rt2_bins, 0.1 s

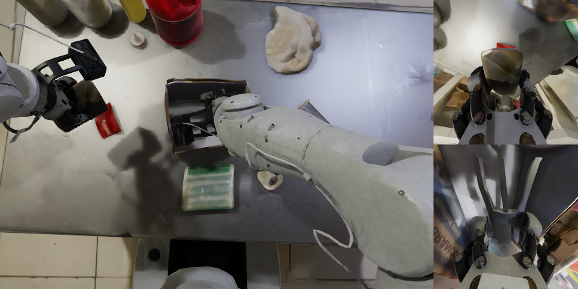R 461 -4 67, 29 24 -93, 91 23 35, 68. L 433 282 203, 10 -14 -99, -80 -60 0, 59. Camera 299 2 861, 9 -2 -100, 2 -100 2

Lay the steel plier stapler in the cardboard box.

0 128 128 126 128 128 128 199 128 128 128 128 128 128 217
